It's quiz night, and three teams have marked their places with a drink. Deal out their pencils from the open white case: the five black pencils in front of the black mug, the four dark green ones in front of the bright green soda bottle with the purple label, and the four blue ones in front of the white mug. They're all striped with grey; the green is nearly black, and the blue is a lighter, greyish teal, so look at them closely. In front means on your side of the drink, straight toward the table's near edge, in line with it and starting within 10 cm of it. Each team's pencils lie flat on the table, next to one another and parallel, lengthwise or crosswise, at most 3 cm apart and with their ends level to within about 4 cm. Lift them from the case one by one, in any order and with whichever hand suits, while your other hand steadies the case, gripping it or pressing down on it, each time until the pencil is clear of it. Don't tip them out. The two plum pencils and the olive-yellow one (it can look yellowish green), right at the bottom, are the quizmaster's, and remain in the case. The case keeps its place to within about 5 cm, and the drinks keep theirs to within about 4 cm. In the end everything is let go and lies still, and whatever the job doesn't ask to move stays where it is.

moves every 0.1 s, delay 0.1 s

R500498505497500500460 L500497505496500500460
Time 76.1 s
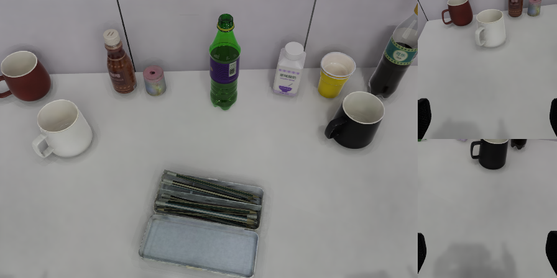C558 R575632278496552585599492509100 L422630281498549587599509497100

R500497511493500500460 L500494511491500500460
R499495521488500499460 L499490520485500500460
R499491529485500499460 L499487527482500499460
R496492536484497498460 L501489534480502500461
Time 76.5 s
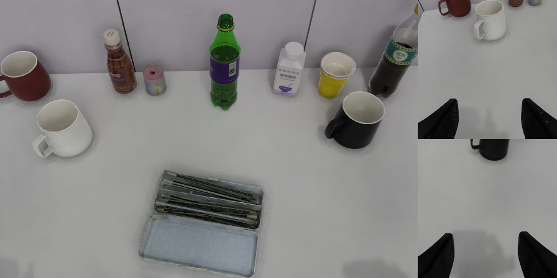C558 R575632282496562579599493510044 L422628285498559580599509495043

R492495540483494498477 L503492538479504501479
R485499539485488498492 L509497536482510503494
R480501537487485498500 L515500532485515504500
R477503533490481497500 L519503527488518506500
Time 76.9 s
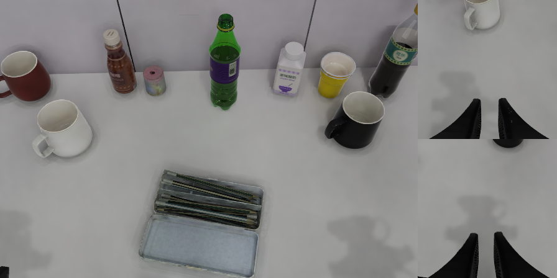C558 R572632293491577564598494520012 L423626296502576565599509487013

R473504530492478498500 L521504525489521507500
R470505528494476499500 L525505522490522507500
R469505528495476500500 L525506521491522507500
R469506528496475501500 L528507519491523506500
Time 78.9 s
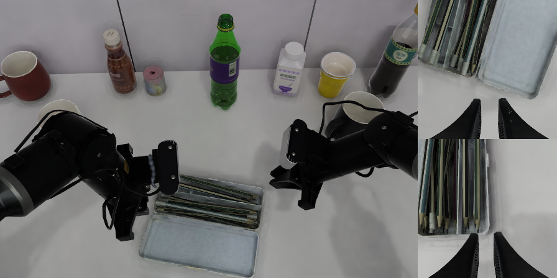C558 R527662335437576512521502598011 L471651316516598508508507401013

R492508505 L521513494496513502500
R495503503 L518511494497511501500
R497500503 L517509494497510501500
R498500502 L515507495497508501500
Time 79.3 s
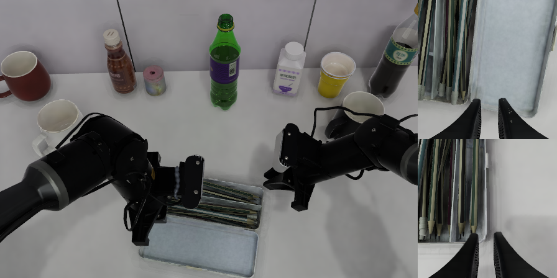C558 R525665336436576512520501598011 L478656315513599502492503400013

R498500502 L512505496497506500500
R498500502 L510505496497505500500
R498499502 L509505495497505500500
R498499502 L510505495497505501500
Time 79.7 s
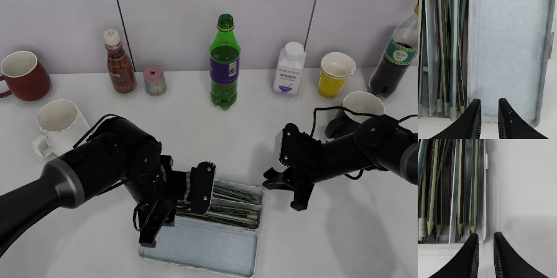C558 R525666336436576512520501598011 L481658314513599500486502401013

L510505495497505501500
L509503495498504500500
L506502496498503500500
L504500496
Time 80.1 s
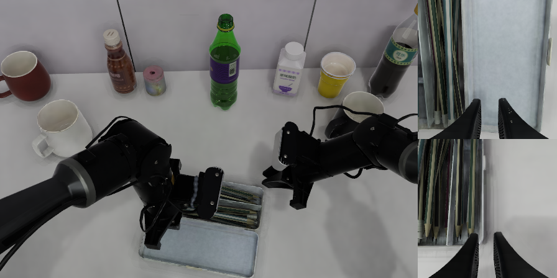C558 R525665337435575512520501598011 L483660314512599498481501402013

L503500497
L503500497
L503500497
L503500497
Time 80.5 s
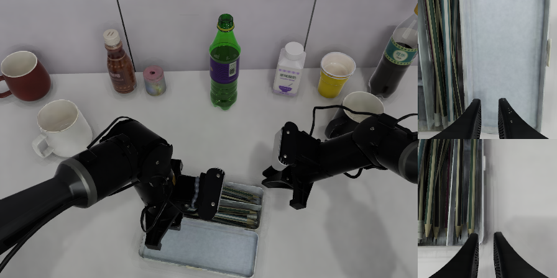C558 R525665337435575512520501598011 L483660313512599498480500402013

L502500498
hold
hold
hold
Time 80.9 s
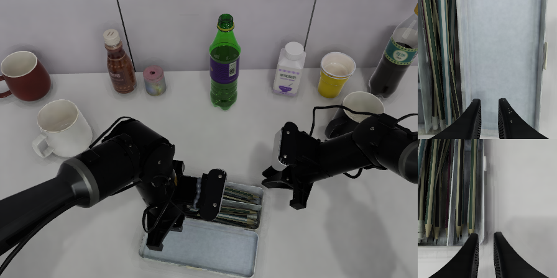C558 R525665337435575512519501598011 L484660313512599497480499402013

R497504499 L498502510500500502500
R494509499 L496505520500500505500
R493512500 L494508526501500505500
R494513501 L491509527502500505500
R496512500 L490508524503500504500
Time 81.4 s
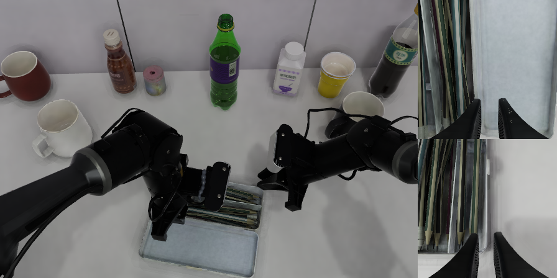C558 R522667336434575511518502598011 L484662318509600496479498402013

R497511499 L491507521503500503500
R498510499 L493508515502500503500
R498510499 L495508511
R499510499 L496509508
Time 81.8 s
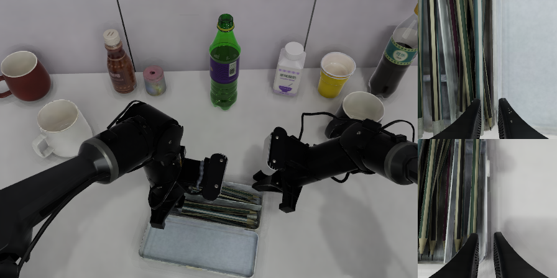C558 R520669337434575511518501598011 L482664323506600497479498402013

R499509499 L496508508
R500509499 L496508507
R499509499 L496506506
R499509499 L496504505
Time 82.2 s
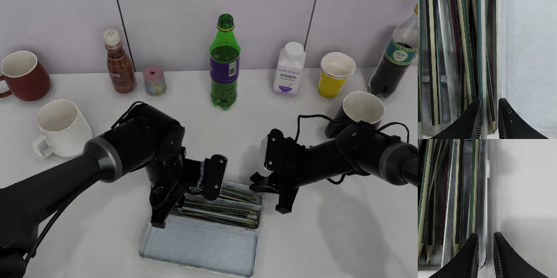C558 R519671337434575511519501598011 L482666324505600497479498402013

R500508499 L495503504
R501506499 L495503503
R502505499 L495503503
R503504499 L495503503
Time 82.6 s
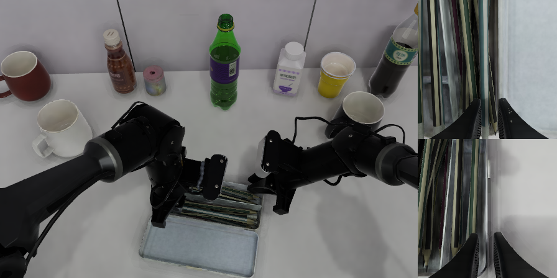C558 R518672337434575511519501598011 L482667324505600497479498402013

R503504499500501499495 L496503502
R503504498500501499495 L497502501
R502504499500501499495
R502502499
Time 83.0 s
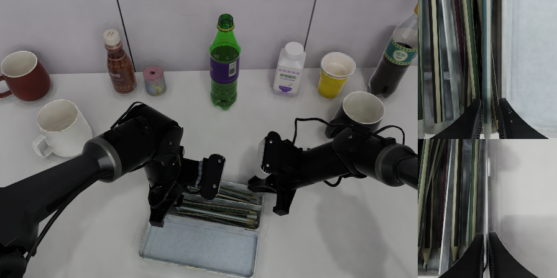C558 R519673337435575512519501598003 L481667325505600498479499402013

R501501499
R501501499
R501501499
R501501499500500500507
R501501499
hold
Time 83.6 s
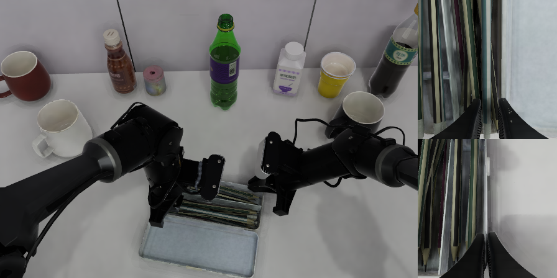C558 R519673337435575512520501598002 L481667325504600498479499402013

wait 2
L500500501
L501501503
L501502502
L501503502
L501504502
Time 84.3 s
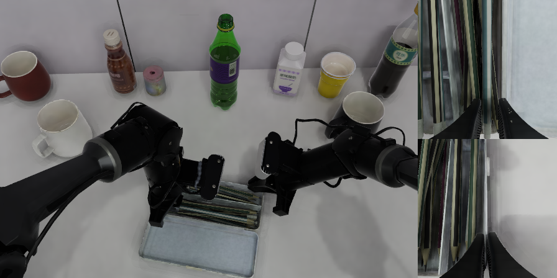C558 R519673337435575512520501598002 L481668325504600498480499402013

L501506502
L501506501
L500506500
L500505499
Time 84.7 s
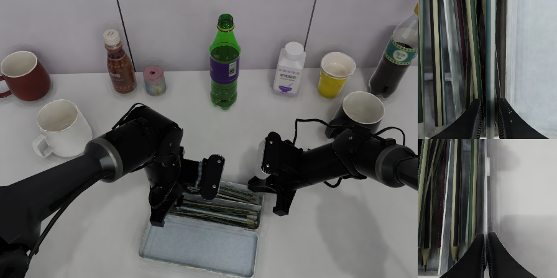C558 R519673337435575512520501598002 L481669325505600498480499402013

L500503499
L500502500
L500502500
hold
hold
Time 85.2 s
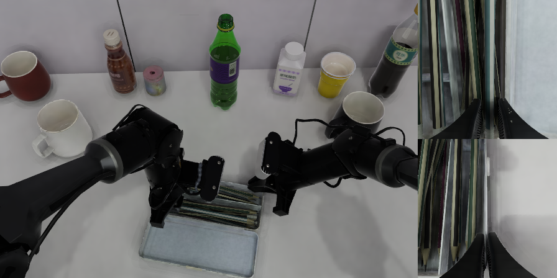C558 R519673337435575512520501598002 L481670325505600498479499402013

hold
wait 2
L500500500499500500495
L500500500499500500495
L501500500499500500495
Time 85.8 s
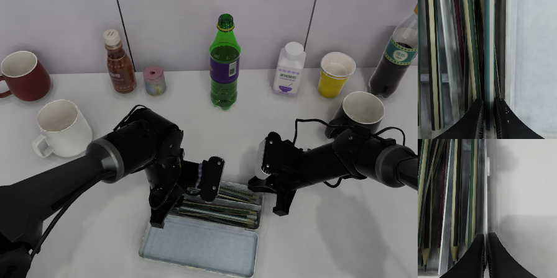C558 R519673337435575512519501598002 L481670325504600498479499402008

L502499500500500499495
L502498501500500499495
L502498501500500499495
L501499500500500499495
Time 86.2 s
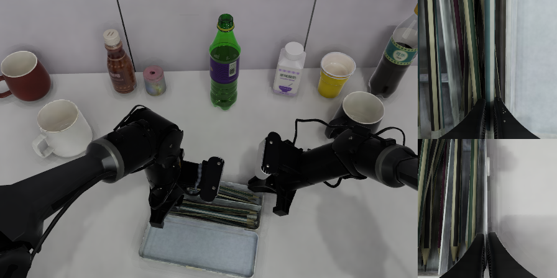C558 R519673337435575512519501598002 L481670325504600498479499402006

L501497500500500499506
L501496500
L499494500
L498491501
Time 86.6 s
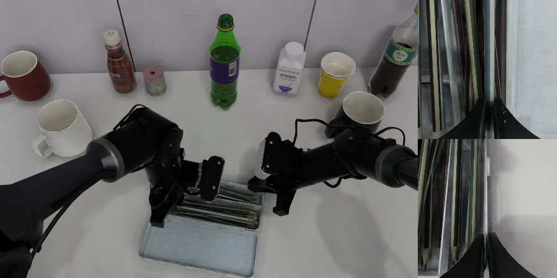C558 R519673337435575512519501598002 L481670326505600498479499402006

L494489501
L490487501
L487485502501500500500
L486484502
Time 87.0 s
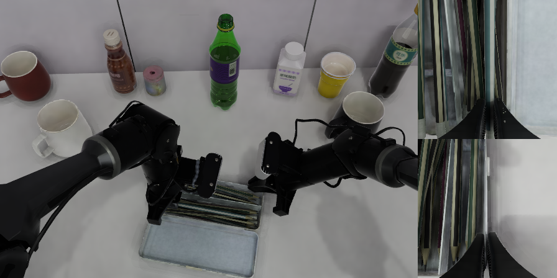C558 R519673337435575512519501598002 L480669326505600497479498402006

L490488501
L494492499
L497495498
L498495498
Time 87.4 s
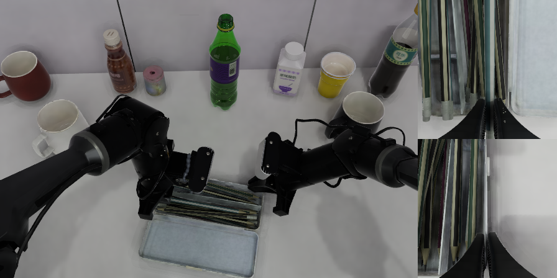C558 R519673337435575512519501598002 L477666327505600498479499402006

L498495498
L498495498
L499496498
L499498499
hold
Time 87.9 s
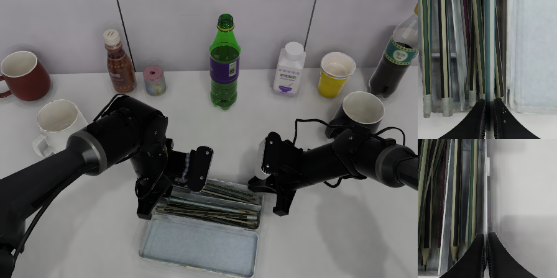C558 R519673337435575512519501598002 L477665327505600498479499402006

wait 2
L490501502502499500500
L480501505503498500500
L468503508504498499500
L461504512506497499500
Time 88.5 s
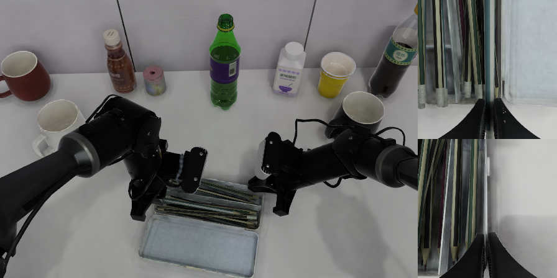C558 R519673337435575512519501598002 L473664326505600499480500402006

L459504513506497499500
L459504514506497499500
L459504513506497500500
L459504513506497500500
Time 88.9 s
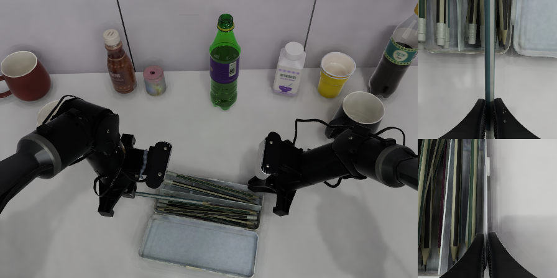C558 R519673337435575512519501598002 L459665330506600504484505401006

L459504512506497499500
L459504512506497499500
L459504512506497499500
L460504512506497499500
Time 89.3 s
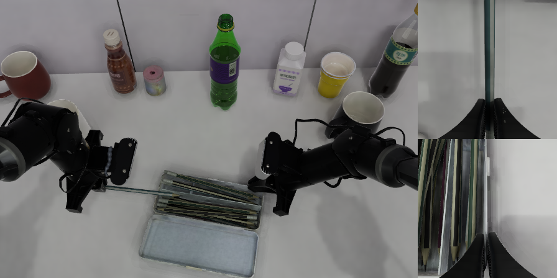C558 R519673337435575512519501598002 L445665334506599510487511401006

L460504512506497499500
L460504512506497498500
L461504512506497498500
L461504512506497498500
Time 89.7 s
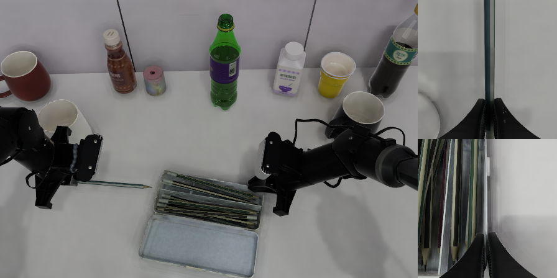C558 R519673337435575512519501598002 L431666337507598516491517402006

L461504511506496499500
L460505511506496499500
L463508511505497499500
L467510510504497498500
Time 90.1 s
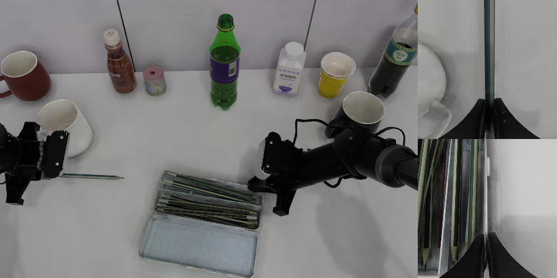C558 R519673337435575512519501598002 L417666341507597523494524403006

L474512508503498498500
L484514507502498499500
L491516507
L495518505
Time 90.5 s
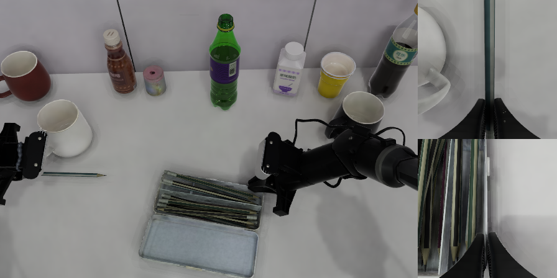C558 R519673337435575512519501598002 L409669343507596527496527404006

L497518503
L497516502
L498513501
L499513501
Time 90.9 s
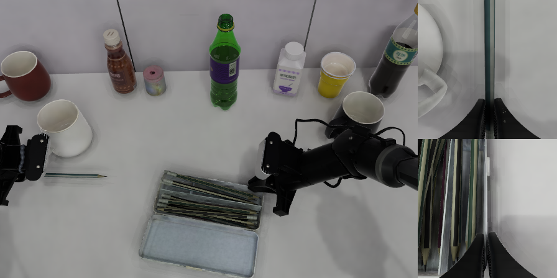C558 R519673337435575512519501598002 L409672344507596527496527404006

L499514500
L499515500
L499513500
L500510500
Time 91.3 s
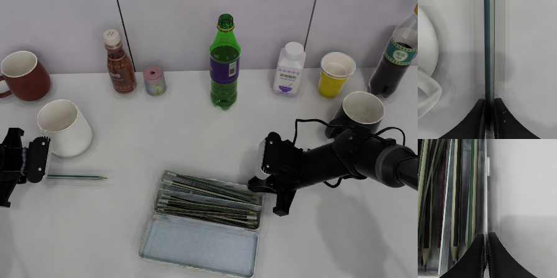C558 R519673337435575512519501598002 L408675344507596527496527404006

L500508500
L500507499500498499514
L500507499500498499505
L500507499
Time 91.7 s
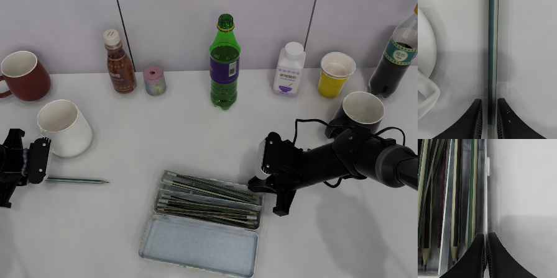C558 R519673337435575512519501598002 L409675344507596527496528404013

L499505500
L499503500
hold
hold
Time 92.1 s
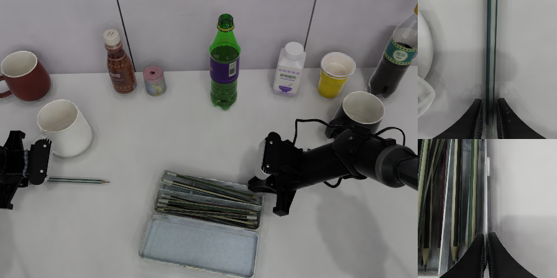C558 R519673337435575512519501598002 L408677344508596527497528404011

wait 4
L501491497
L502483494
L513477492
L524474491
L533477491
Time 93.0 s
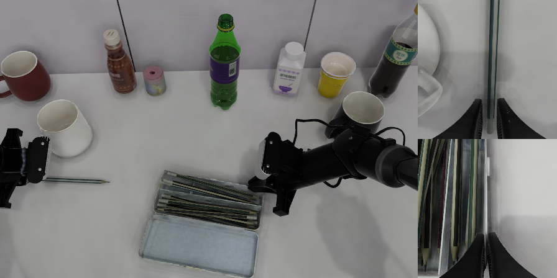C558 R519673337435575512519501598002 L410673343508596529498529404011

L538480490
L539483489498501501500
L539485489497501501500
L539489489496501501500
